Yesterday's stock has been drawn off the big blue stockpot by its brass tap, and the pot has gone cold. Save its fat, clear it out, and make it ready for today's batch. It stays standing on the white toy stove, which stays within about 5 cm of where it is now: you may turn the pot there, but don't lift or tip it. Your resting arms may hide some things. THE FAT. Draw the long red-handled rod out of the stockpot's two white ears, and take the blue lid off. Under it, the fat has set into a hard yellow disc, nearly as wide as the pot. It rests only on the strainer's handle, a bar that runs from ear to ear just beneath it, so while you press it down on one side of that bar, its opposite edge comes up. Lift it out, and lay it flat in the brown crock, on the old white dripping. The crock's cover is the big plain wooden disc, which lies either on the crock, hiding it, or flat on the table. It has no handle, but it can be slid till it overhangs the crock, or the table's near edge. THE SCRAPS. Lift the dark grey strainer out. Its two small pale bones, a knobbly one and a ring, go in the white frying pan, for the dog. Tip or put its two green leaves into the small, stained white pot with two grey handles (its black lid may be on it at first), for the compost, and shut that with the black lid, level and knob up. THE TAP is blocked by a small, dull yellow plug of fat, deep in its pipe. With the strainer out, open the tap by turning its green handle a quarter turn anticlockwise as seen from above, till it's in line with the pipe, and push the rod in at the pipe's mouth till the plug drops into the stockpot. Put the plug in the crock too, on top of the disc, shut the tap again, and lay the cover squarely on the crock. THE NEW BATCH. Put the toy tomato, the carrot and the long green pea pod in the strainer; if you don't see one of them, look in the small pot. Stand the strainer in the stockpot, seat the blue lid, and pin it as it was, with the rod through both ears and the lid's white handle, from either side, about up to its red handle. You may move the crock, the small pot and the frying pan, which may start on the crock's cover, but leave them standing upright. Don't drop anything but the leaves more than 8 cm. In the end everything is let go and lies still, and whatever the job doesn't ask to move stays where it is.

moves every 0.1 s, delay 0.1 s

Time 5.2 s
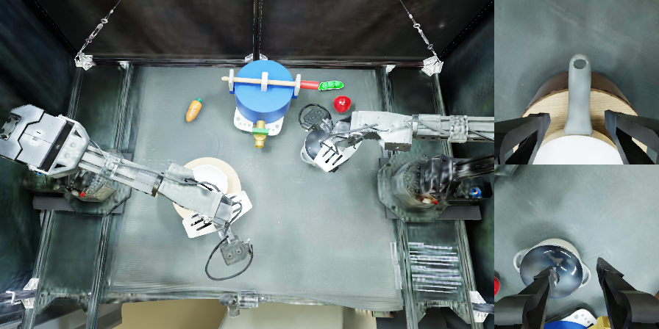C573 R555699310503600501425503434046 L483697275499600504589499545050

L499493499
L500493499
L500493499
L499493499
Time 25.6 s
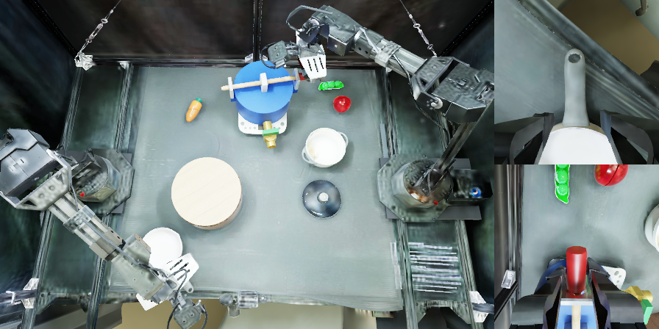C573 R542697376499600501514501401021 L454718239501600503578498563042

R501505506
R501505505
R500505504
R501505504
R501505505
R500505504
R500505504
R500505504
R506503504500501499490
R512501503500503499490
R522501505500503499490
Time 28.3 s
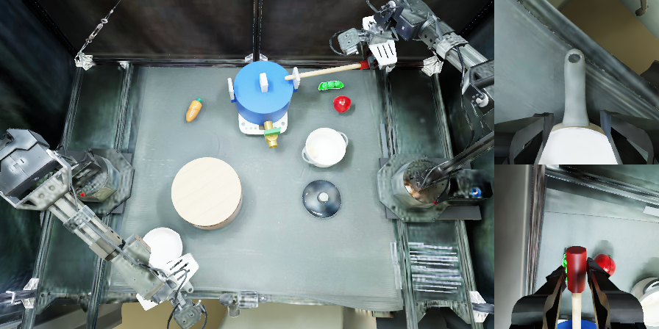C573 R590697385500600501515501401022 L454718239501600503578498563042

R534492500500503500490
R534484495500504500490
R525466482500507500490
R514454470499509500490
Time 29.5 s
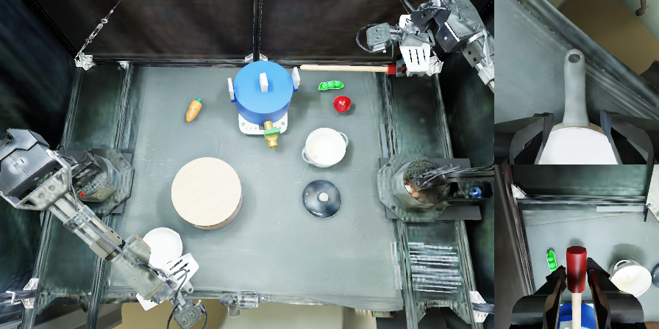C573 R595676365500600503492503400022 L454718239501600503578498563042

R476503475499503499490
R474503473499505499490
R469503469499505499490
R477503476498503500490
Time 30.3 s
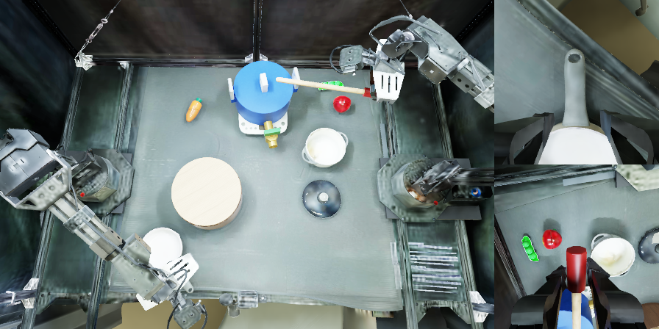C573 R577676347500600503478503402022 L454718239501600503578498563042

R478503476499503499490
R475502474499505499490
R470503469499505499490
R476503476499503499490
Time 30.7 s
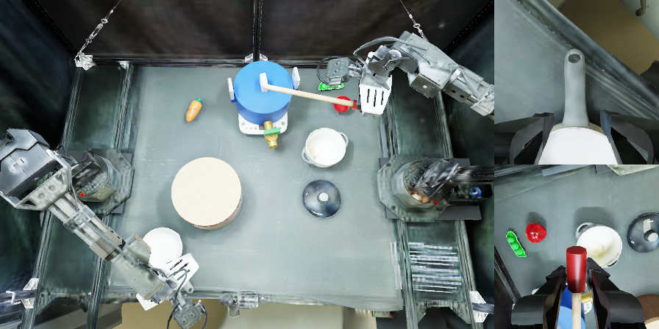C573 R569676338501600502472502404022 L454718239501600503578498563042

R475502478500503499490
R472501476500505499490
R467501471500505500490
R473500477500503500490
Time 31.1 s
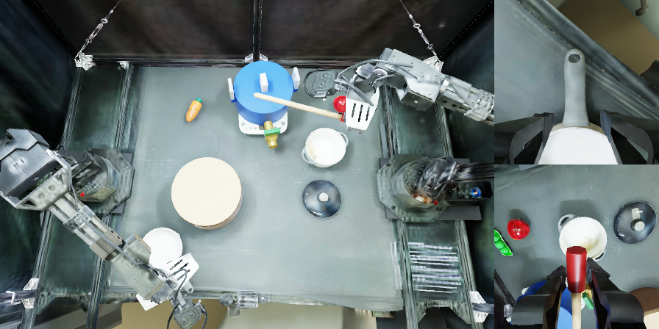C573 R561676329502600501466502406022 L454718239501600503578498563042

R474501477500503500490
R471500475500505500490
R467501470500505500490
R473500477500503500490
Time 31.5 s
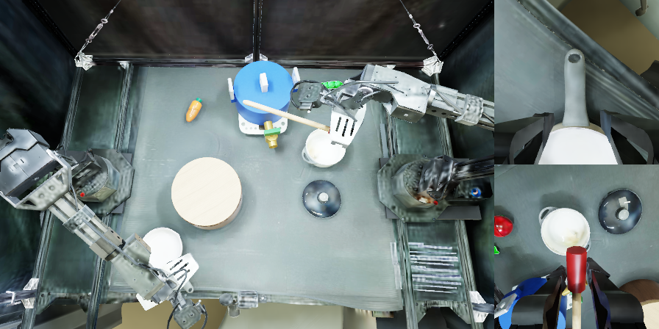C573 R553676320502600501460502408022 L454718239501600503578498563042

R473502477500503500490
R470503474501505500490
R466503469501506500490
R474503475501503500490
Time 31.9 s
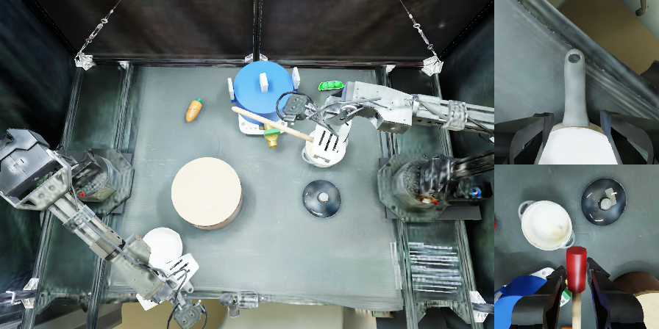C573 R544677312502600501454502411022 L454718239501600503578498563042

R475510480500504500490
R472519482501506500490
R469524478501508500490
R476518482501505500490
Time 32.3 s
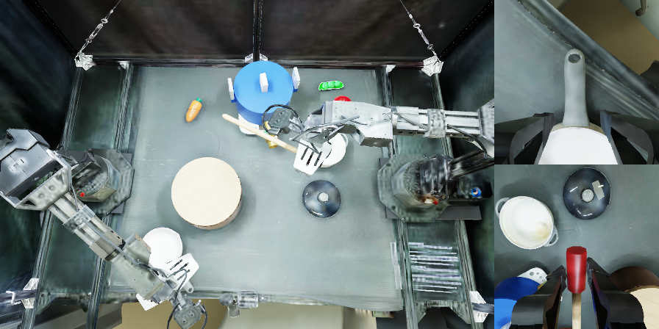C573 R536681305503600501447503415022 L454718239501600503578498563042

R481523490500504501490
R482531495500505501490
R483540496501506500490
R489532496501505499490
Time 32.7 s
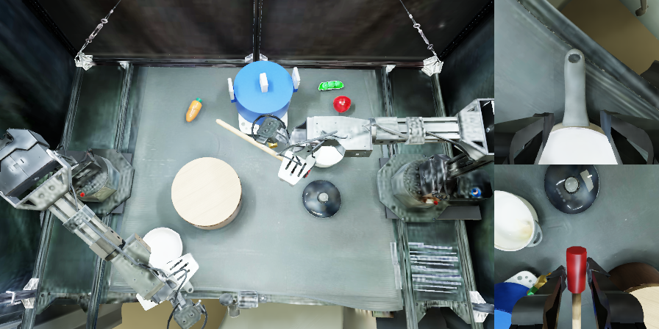C573 R529690302502600501442502419022 L454718239501600503578498563042

R490533496501504499490
R489537497500504499490
R488543497500505499490
R491534498501504499490
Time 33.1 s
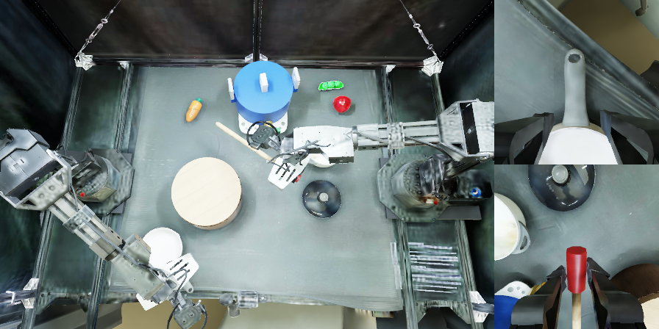C573 R525701302503600501437502423022 L454718239501600503578498563042

R492534498501505500490
R491537498501505500490
R490539497500505499490
R493531498500503499490
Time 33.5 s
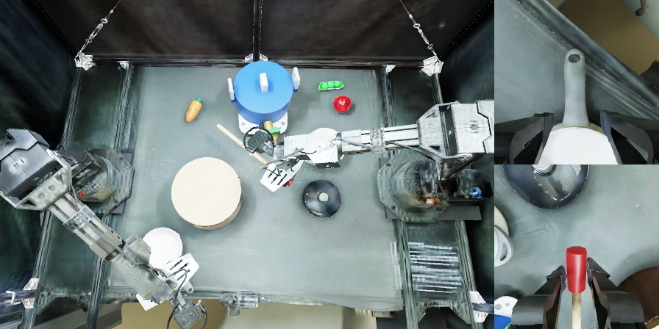C573 R522713302502600501431502427022 L454718239501600503578498563042

R495527498
R498525498501502499490
R499523498
R499519498
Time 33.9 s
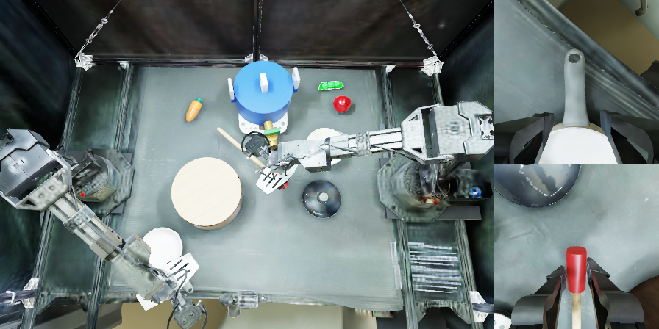C573 R520721302503600501429502429022 L454718239501600503578498563042

R499516498
R500511497
R501510497
R501511497
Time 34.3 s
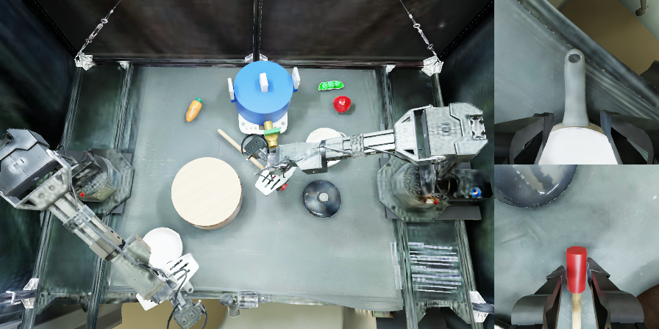C573 R520725302503600501429503430022 L454718239501600503578498563042

R501512497
R501512497
R501511497
R501508497
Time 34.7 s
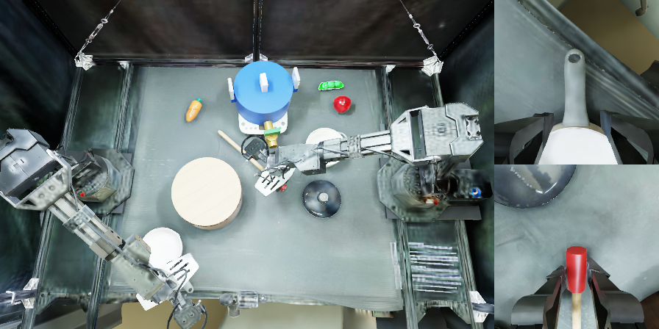C573 R520728302503600501429503430022 L454718239501600503578498563042

R501506497
R502506497
R502506497
R502505497
R502506497
R502506497
R502506497
R502503497
R502500497
R502500497500500499523
R501500497500500500523
R501500498500500500518
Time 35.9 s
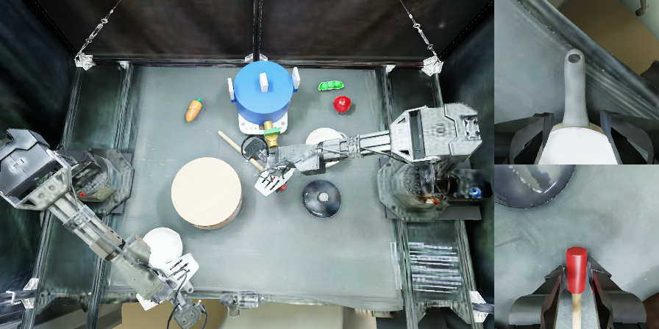C573 R520728302503600501429503430032 L454718239501600503578498563042

R501501498
R500500498
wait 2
R500486498
R500473498
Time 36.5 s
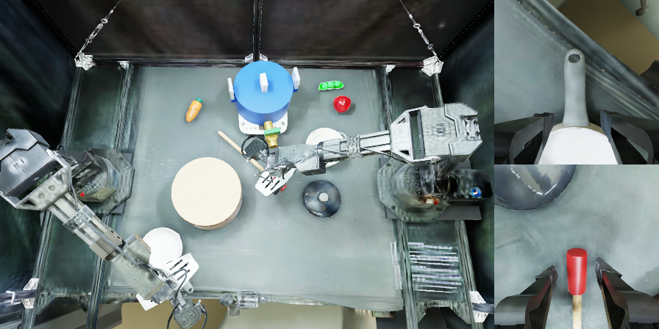C573 R520728302503600501429503430043 L454718239501600503578498563042

R499459498501495500500
R496452498501491501500
R496452498501484502500
R496454497500479502500
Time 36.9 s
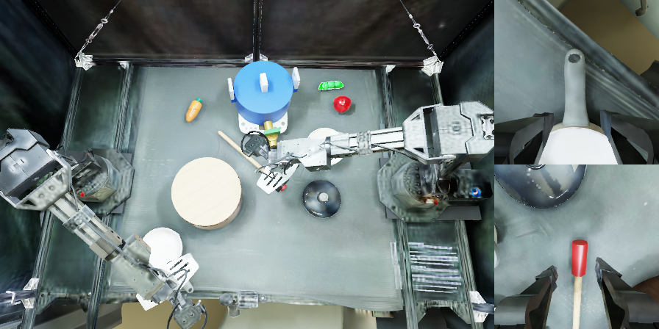C573 R521716302505600501433504426043 L454718239501600503578498563042

R496456497500477502500
R496455497500477502500
R497455496500477501500
R496455496500478501500
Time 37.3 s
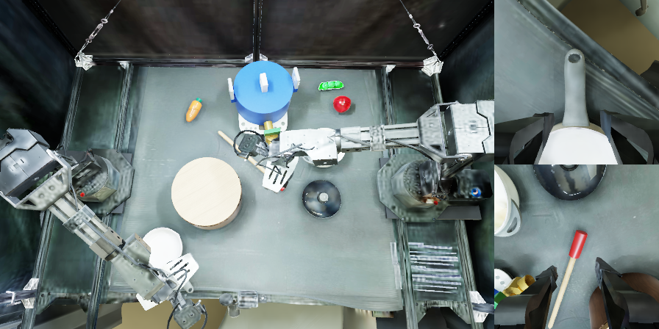C573 R522702302504600501456503410043 L454718239501600503578498563042

R496456496500478502500
R496455497500477502500
R497455497500477502500
R497455497500477502500
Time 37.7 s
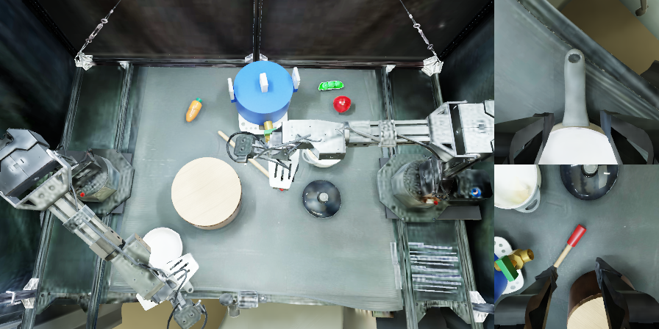C573 R522688302503600502483502402043 L454718239501600503578498563042

R497458499500477502500
R497460501500477502500
R496465507500477502500
R495470512500478502500
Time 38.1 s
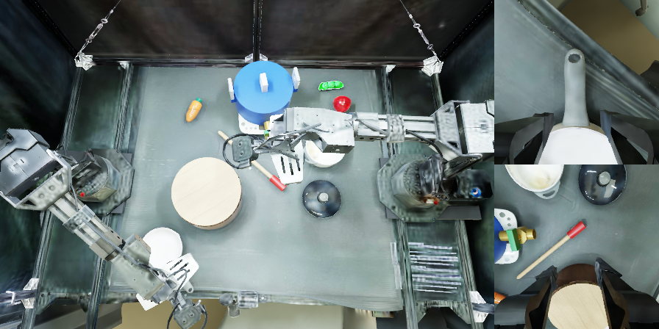C573 R522675303502600502512502401043 L454718239501600503578498563042

R494478520500478501500
R494485527500479500500
R493493534500480500500
R492496537500480500500
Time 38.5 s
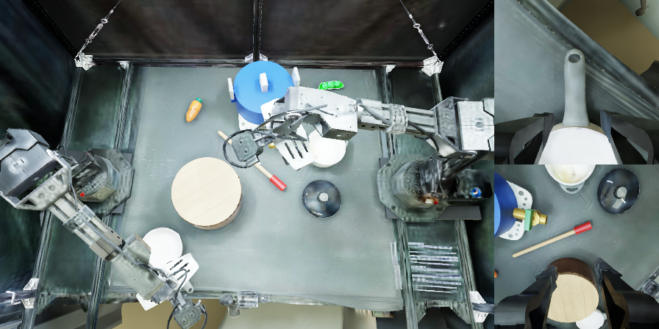C573 R522668311501600502541501409043 L454718239501600503578498563042

R492499539500479500500
R492500540500479500500
R491500539500479500500
R492501540500479500500
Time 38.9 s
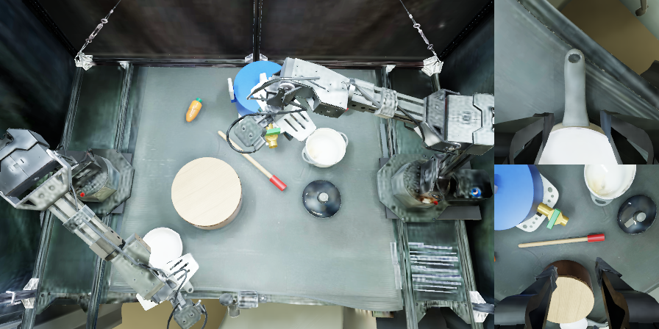C573 R520667325500600501564501423043 L454718239501600503578498563042

R492500540500479500500
R493500540500479500500
R493501539500480500500
R493503539500480500500
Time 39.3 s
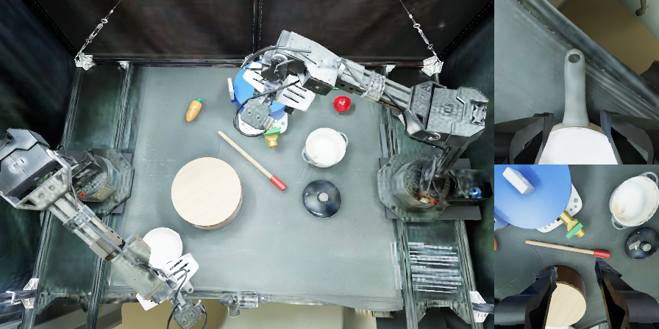C573 R518667339499600501583501445043 L454718239501600503578498563042

R493506539500479500500
R493508538499479500500
R494511537499479500500
R494513536500479501500
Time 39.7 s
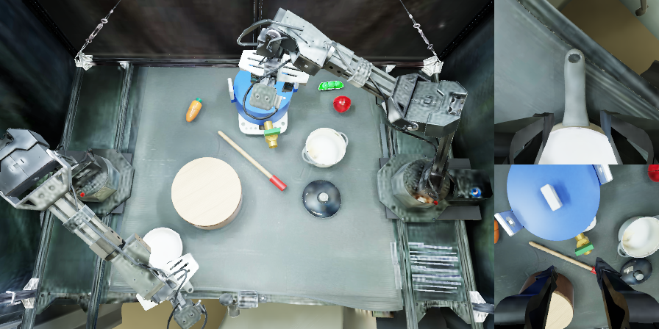C573 R516670353499600500595501470043 L454718239501600503578498563042

R494516535500479501500
R494517534500480501500
R496512523500487500500
R496511519500490500500
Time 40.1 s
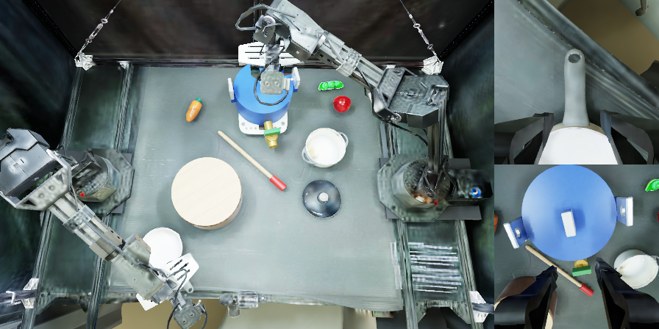C573 R514675365499600499600501495043 L454718239501600503578498563042

R496512517500489500500
R497513517500490500500
R498510516500492501500
R498505511501495501500
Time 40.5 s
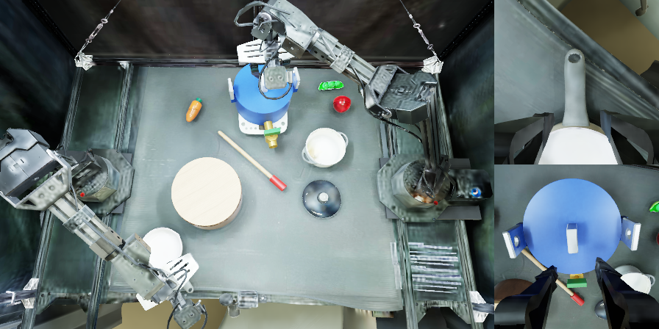C573 R513680371499600498600501509043 L454718239501600503578498563042

R499506507
R499507503
R499509502
R500508502500499500500
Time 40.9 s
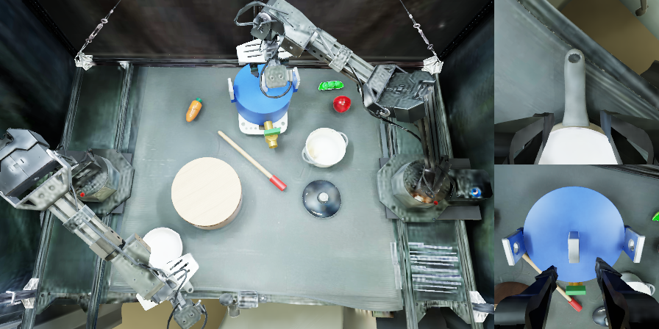C573 R512683373498600499599502512043 L454718239501600503578498563042

R501507502
R502507502
R502504502
R502500501
